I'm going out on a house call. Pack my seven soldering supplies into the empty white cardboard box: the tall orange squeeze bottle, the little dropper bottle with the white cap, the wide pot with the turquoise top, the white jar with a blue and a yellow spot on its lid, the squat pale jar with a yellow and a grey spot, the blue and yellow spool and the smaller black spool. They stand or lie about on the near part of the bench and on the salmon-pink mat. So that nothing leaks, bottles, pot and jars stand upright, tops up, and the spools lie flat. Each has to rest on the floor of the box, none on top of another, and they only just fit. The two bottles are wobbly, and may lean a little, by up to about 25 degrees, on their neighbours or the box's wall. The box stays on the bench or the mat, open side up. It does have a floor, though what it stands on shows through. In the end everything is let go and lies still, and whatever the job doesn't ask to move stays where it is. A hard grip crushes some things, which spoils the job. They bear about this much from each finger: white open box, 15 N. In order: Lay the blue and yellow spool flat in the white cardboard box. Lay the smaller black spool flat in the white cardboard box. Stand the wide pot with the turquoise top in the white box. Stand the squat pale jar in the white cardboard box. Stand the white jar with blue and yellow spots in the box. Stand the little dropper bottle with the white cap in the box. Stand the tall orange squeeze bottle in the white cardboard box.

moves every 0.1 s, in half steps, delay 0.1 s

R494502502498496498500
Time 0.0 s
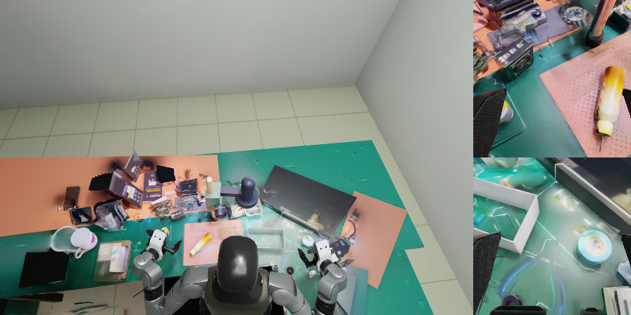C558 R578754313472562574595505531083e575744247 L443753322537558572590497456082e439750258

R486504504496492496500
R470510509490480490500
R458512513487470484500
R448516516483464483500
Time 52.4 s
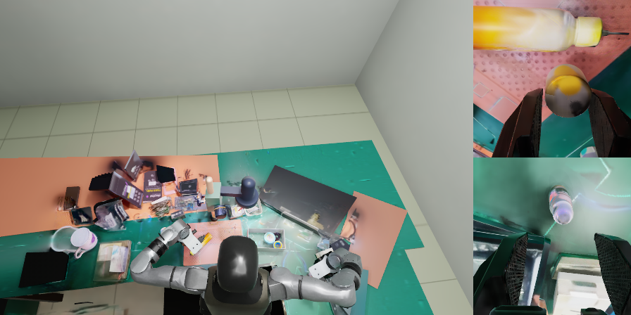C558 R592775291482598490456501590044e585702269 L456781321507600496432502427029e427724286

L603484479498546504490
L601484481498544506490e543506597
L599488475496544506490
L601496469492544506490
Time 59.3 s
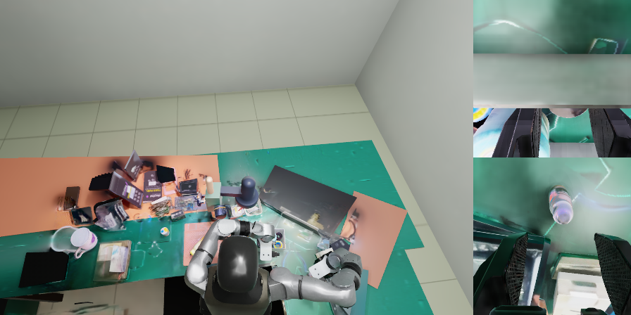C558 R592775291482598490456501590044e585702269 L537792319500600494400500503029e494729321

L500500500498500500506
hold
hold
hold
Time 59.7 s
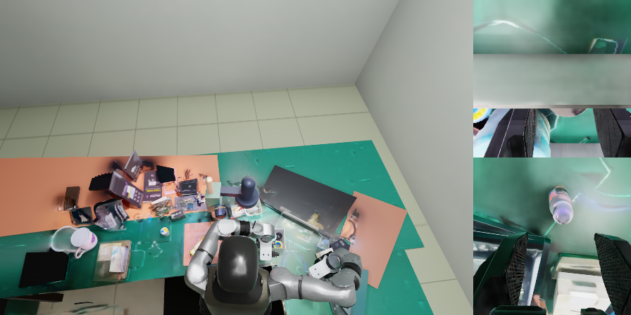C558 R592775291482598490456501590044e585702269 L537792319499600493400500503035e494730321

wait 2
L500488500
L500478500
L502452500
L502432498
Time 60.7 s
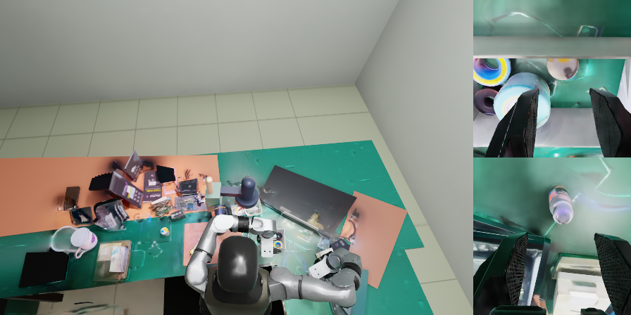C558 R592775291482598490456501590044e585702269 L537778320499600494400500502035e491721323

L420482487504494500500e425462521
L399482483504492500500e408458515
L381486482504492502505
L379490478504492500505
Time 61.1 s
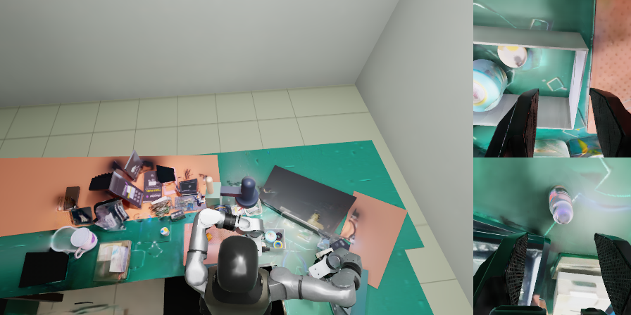C558 R592775291482598490456501590044e585702269 L522774320500600496400499495035e477715326

L381492478504492500505
L379494484504488500500
L381500484502486502500
L380502488500482502500
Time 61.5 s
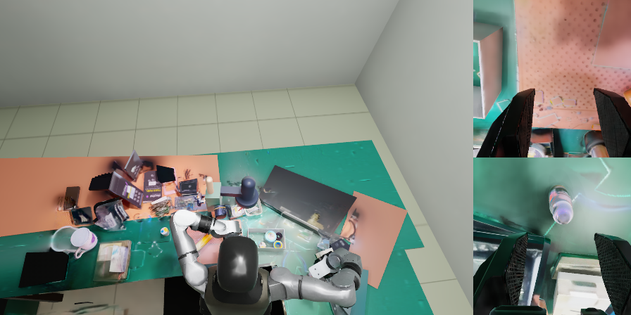C558 R592775291482598490456501590044e585702269 L500772319500600498401500484041e456711321

L380506492500482502505
L382510492498484500505
L382514500498488500505e422508395
L382516506496490502500
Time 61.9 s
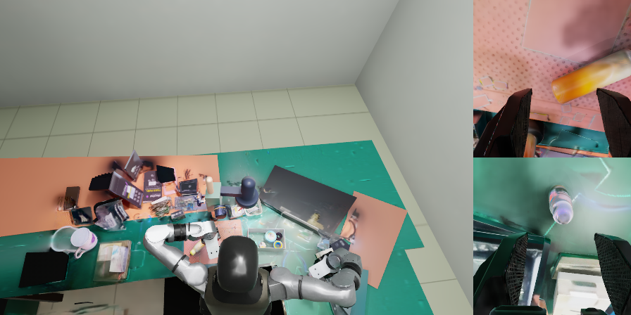C558 R592775291482598490456501590044e585702269 L478772319501600499405500469045e437709306

L381514522498492502500
L385510532500496502500
L381516532498496502500
L381518532496494500500
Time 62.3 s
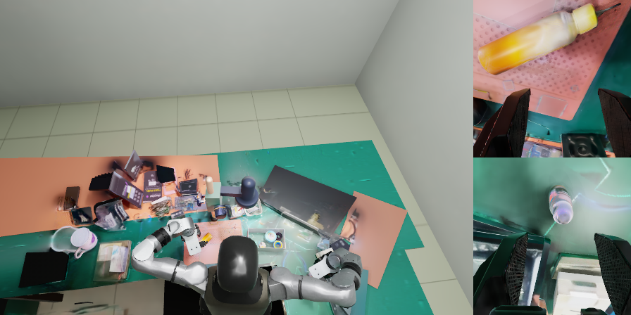C558 R592775291482598490456501590044e585702269 L460774322500600500407500463047e431710293

L377518534496492500500
L375518534496492502500
L387516530496492502505
L397514523496490502505
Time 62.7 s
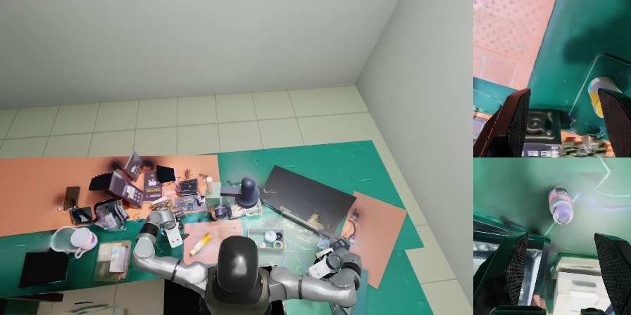C558 R592775291482598490456501590044e585702269 L438777331501600500409501460048e431711296

L420508513498490502500
L442504508498492502500e509522524
L466500499e502516510
L484498501
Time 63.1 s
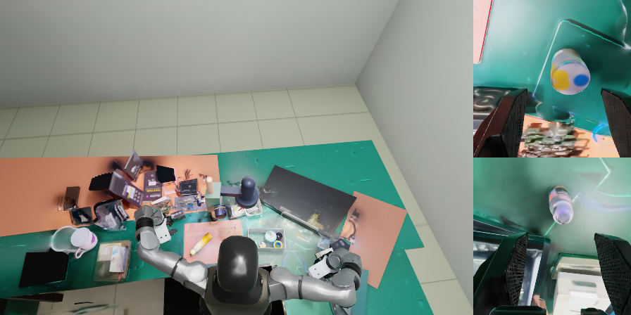C558 R592775291482598490456501590044e585702269 L426779334501600498410500456052e433714302

L492494502
L492500496
L494500494
L496502494
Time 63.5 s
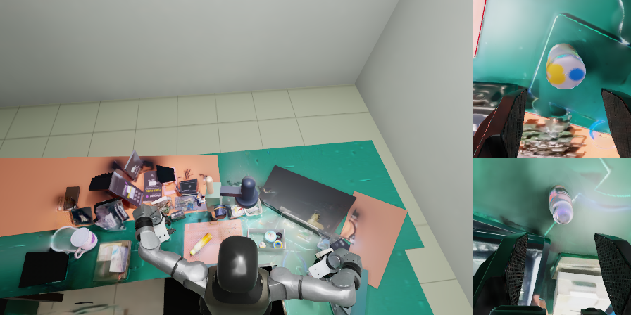C558 R592775291482598490456501590044e585702269 L425778334501600499410500456052e433715302

L496502494
L498502496
hold
hold
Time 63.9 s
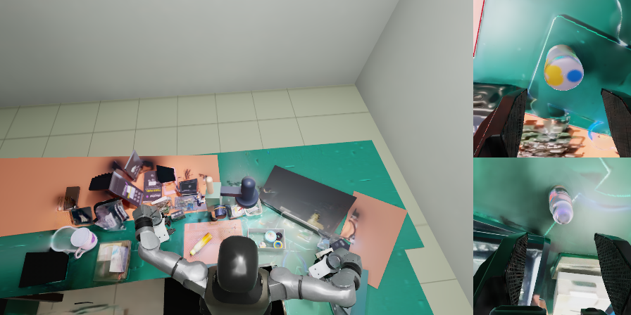C558 R592775291482598490456501590044e585702269 L425779334501600499411500455052e433716302

L498508500
L496514502
L494518504
L496518504
L496514504
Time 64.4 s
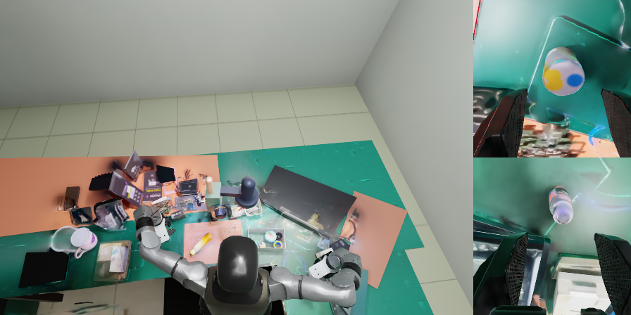C558 R592775291482598490456501590044e585702269 L425781334501600498411500455052e434716303

L496512506
L498512504
L498512502
L498510502
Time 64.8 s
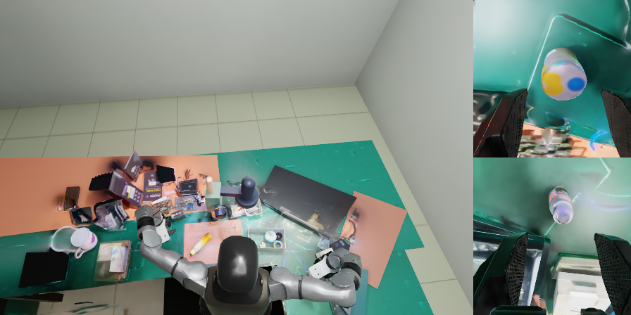C558 R592775291482598490456501590044e585702269 L425783334501600498411500455052e434718304

L500510502
L500510502
L498510502
L500510502
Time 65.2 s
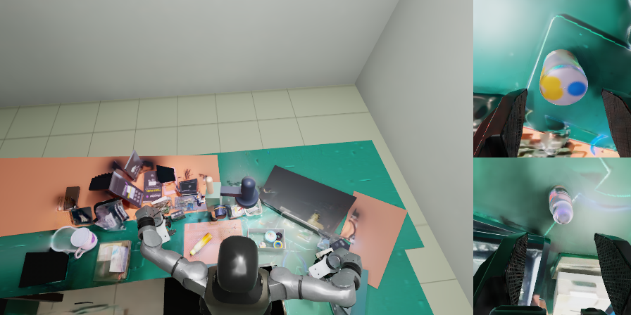C558 R592775291482598490456501590044e585702269 L425785334501600498411500455052e434718304

L498508502
L498508500
L498508500
L498510500
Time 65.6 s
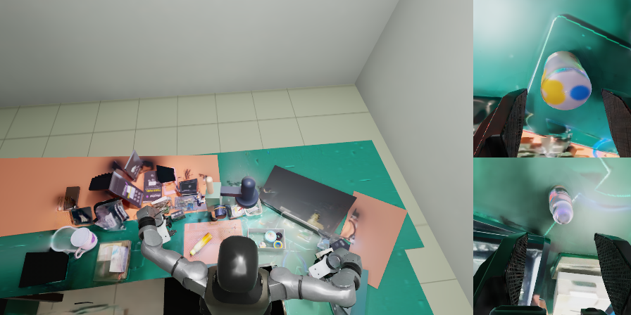C558 R592775291482598490456501590044e585702269 L425786335501600498411500455052e434719304

L498510500
L498510500
L498506500
L498504500
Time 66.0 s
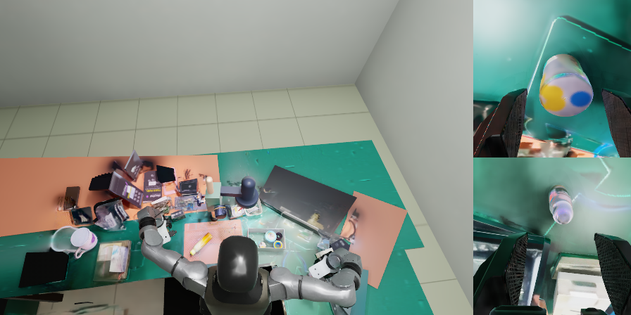C558 R592775291482598490456501590044e585702269 L425788334501600498411500455052e434720305

L498502502500502502472
L498502500500502502472
L500502500500502502483
L500500500500500500492
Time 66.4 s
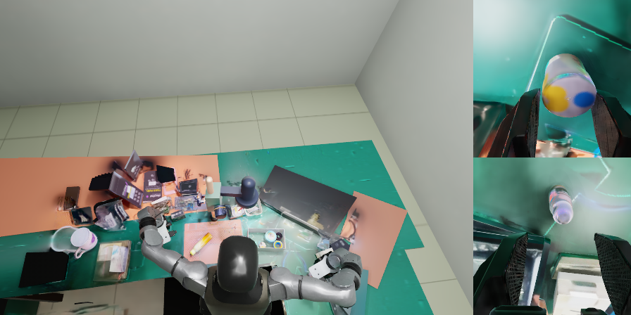C558 R592775291482598490456501590044e585702269 L425788335501600499411500455033e434720305

L500500500500500500492
L500500500500500500492
hold
hold
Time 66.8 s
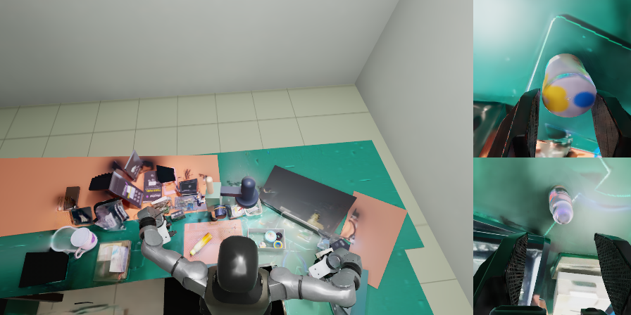C558 R592775291482598490456501590044e585702269 L425788335501600499410500455033e434720305

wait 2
L504490498
L508480498
L520456495
L528438493
L552446488500504496490
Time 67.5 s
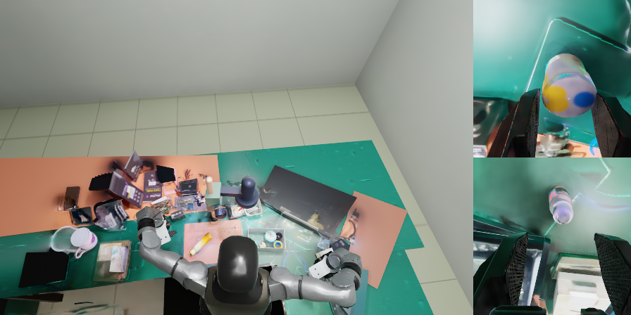C558 R592775291482598490456501590044e585702269 L425783334498600498411498455033e433717302

L565462484500504496490
L589476473500506496490
L609480466502506496490
L625484462500508494490
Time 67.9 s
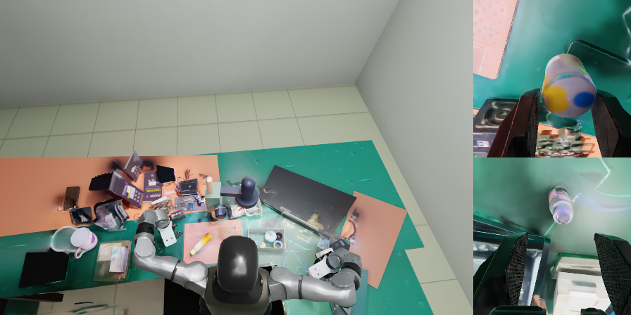C558 R592775291482598490456501590044e585702269 L435777330498600498410498457033e431712295

L631486460500508496490
L629486460500506496490
L627486462502506498490
L629484468502508498490
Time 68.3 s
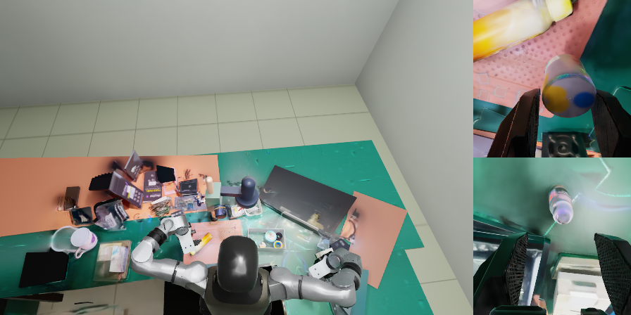C558 R592775291482598490456501590044e585702269 L453775323499600497408498460033e430711292

L627486472502510498490
L625484480502516498490e541536593
L624484486502522498490e564540604
L626482500504526496490
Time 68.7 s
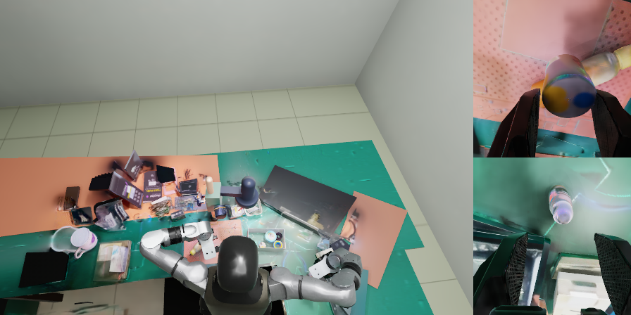C558 R592775291482598490456501590044e585702269 L478774317499600496404498471033e437715306

L622480508506526498490
L621486514504524498490
L619488522504522498490
L621490528504518498490e619484536
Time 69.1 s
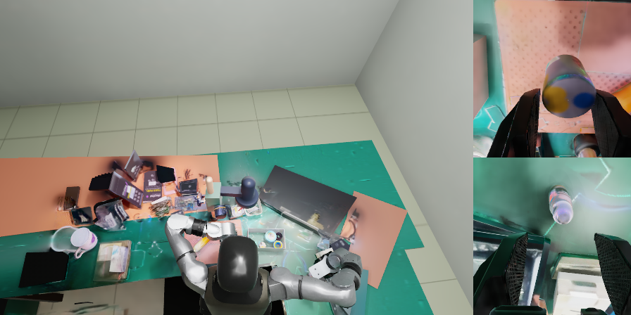C558 R592775291482598490456501590044e585702269 L500772317499600497401499490033e455719322

L625490530502514498490e621478522
L607494528500508500490
L597496527498508498490
L571492522500506496490
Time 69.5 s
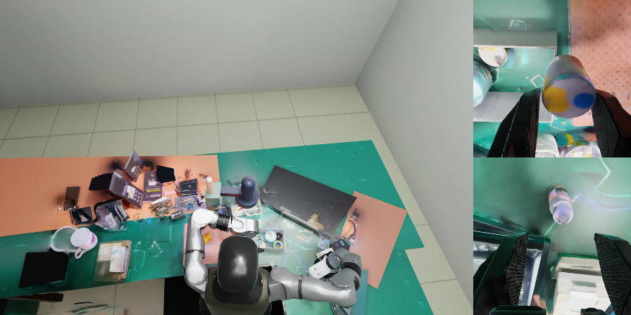C558 R592775291482598490456501590044e585702269 L521772320498600498400498500033e475718326

L551490518502504496490
L526488513e522478495
L518490503e514478496
L508492500
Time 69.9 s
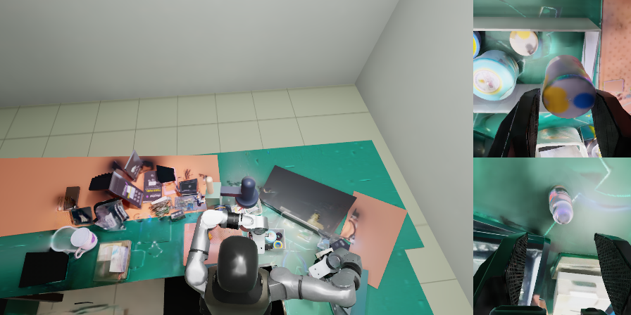C558 R592775291482598490456501590044e585702269 L528772323498600499400498502033e483718326

L506494498
L508492498
L508492500
L508492500
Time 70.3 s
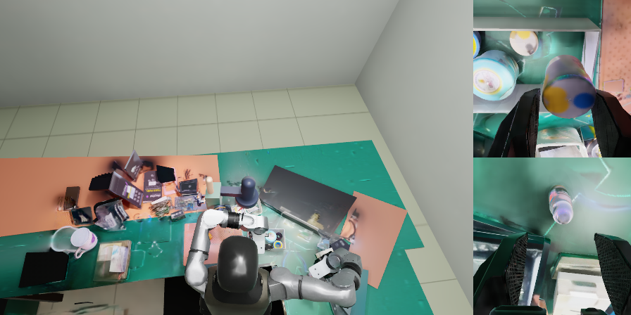C558 R592775291482598490456501590044e585702269 L528772323498600499400498502033e483716326

L506494500
L504496500
hold
hold
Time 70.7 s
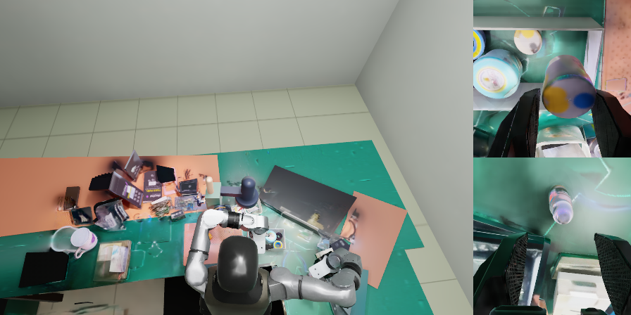C558 R592775291482598490456501590044e585702269 L528771323499600499400499502033e484716325

hold
L504510502500502500490
L506522504
L504532504
L498538504
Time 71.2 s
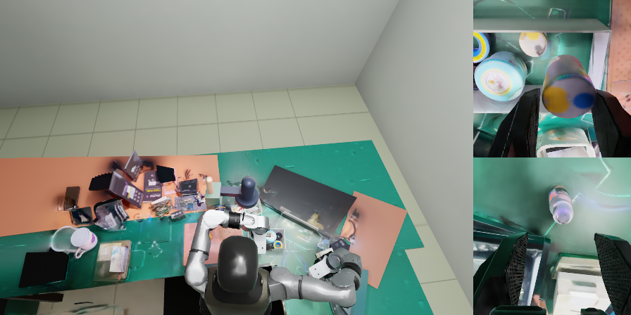C558 R592775291482598490456501590044e585702269 L530772323500600498400500503033e484717325

L496536504e508504498
L496532504e508500498
L494530502
L496528500
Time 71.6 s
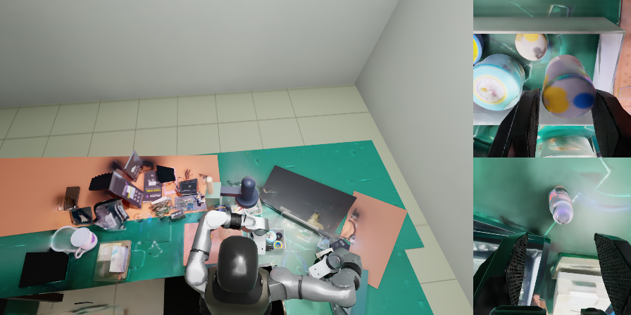C558 R592775291482598490456501590044e585702269 L530777324500600499400500503033e485718325

L496528500
L496526500
L494524502
L494520502
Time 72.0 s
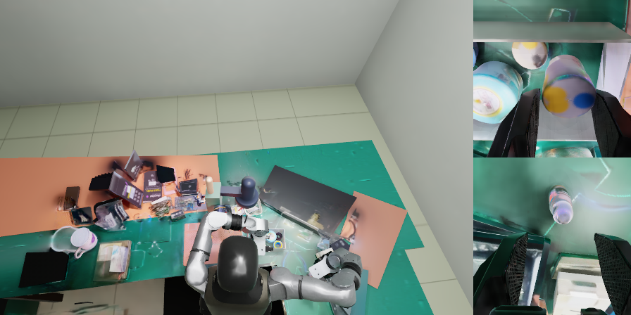C558 R592775291482598490456501590044e585702269 L530781323500600498400500503033e486720325

L494518500
L496518498
L496518496
L496516496
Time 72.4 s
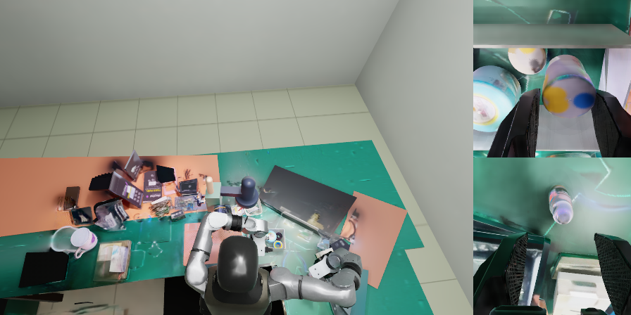C558 R592775291482598490456501590044e585702269 L530783323500600498400500503033e486721325

L496516498
L496516496
L496516496
L496514498
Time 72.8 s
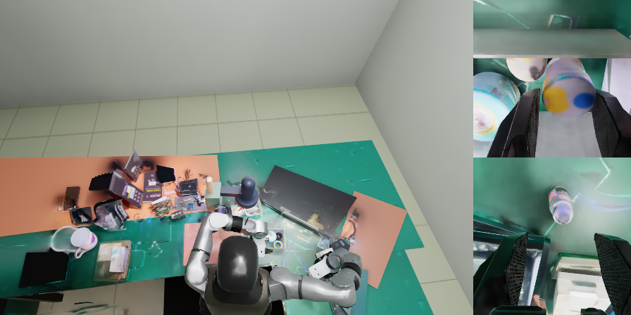C558 R592775291482598490456501590044e585702269 L530785323500600498400500503033e487722325

L496510496
L496508494
L496508492
L496508490
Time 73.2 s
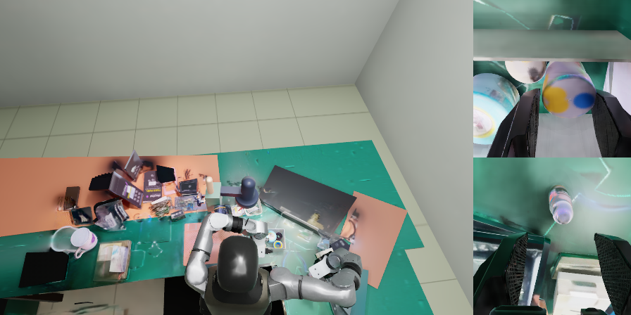C558 R592775291482598490456501590044e585702269 L530786322500600499400500502033e487723325

L496508488
L496508488
L496508490
L496506494
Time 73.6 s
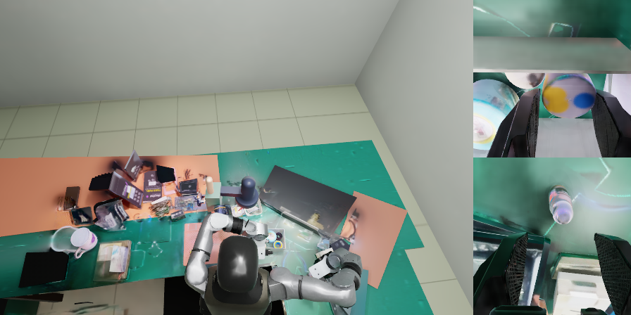C558 R592775291482598490456501590044e585702269 L530786321500600499400500502033e487723325

L496506496
L496506496
L496506496
L496506498
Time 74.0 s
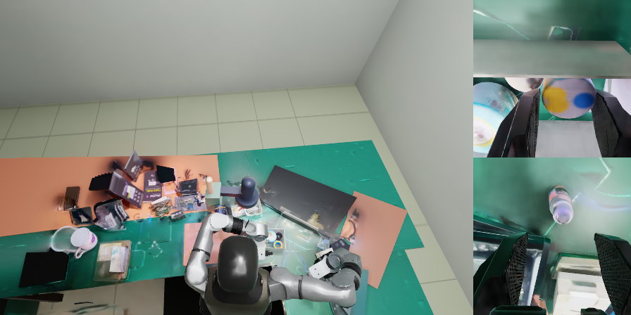C558 R592775291482598490456501590044e585702269 L530786320500600499400500502033e487723325

L498504500
hold
hold
hold
L500500500500502500514
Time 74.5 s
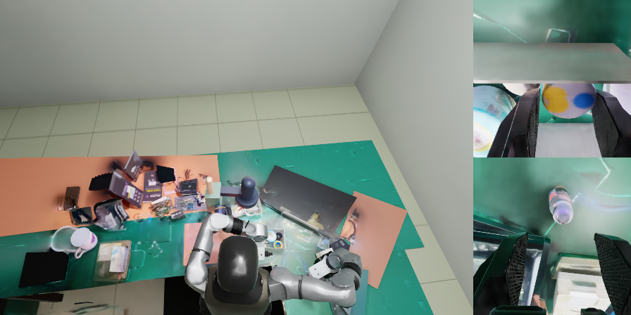C558 R592775291482598490456501590044e585702269 L530787320499600499400499503033e487723325

L500500500500502500505
hold
hold
hold
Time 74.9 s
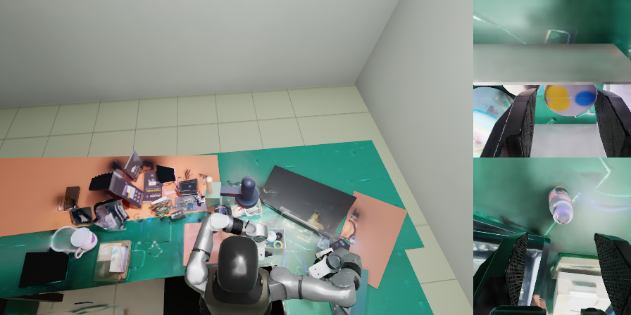C558 R592775291482598490456501590044e585702269 L530787320499600499400499504038e487723325

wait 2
L500490500
L500478500
L500460500
L502448498
L496448494
